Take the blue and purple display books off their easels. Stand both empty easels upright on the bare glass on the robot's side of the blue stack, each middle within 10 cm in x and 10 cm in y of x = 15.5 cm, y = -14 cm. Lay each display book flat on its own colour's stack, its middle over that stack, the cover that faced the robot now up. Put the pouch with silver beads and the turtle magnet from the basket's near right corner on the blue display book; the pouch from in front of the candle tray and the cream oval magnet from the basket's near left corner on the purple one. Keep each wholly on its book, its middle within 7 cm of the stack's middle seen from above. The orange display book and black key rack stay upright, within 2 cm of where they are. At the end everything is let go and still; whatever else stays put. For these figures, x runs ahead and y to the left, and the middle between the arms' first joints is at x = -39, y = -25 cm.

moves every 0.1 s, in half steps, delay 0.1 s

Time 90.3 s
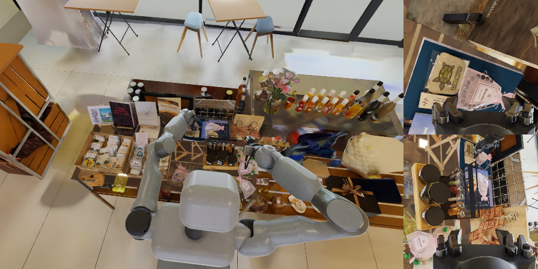C558 R570768403489577563513439578063e625675283 L496838481512591539469466589081e457735373

L496500499
hold
hold
L498498503
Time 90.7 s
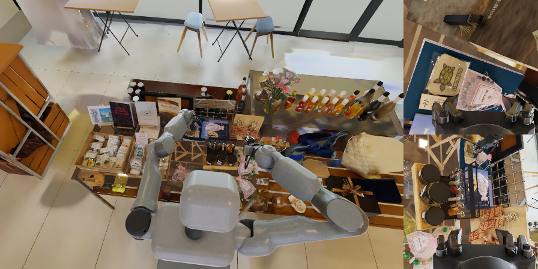C558 R570768403489577563513439578063e625675283 L495839480512591539469467589081e457735373

L498498503
hold
hold
hold
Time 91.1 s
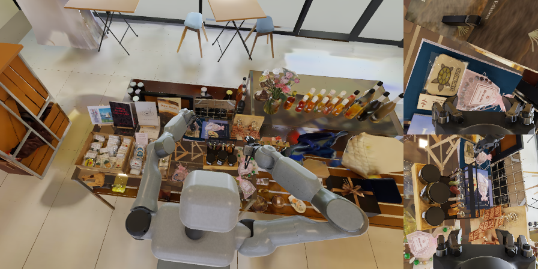C558 R570768403489577563513439578063e625675283 L495838481512591539469466589081e456734373

L499480492
L495458484
L494426474
L499412464
L517408453
